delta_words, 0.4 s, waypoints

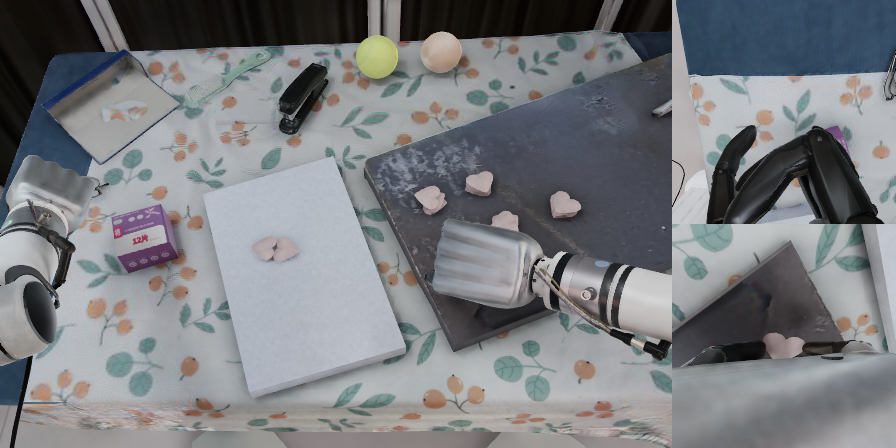R 111 678 317, 3 98 20, -97 -1 22, 31, tips -13 96 121, -24 123 139, -27 82 85, -45 82 84, -55 84 61. L -387 635 366, -12 99 -13, 6 13 99, 54, tips 32 86 125, 48 131 135, 39 81 78, 58 80 75, 65 81 52. Camera 740, -6 86 51, 100 7 0

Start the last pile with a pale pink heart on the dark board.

R right 10 down 19 near 3 tipaway 0 close 17t500499501i500501500m500500500r500500500l500500500 L right 0 tipaway 0 open 2t500501499
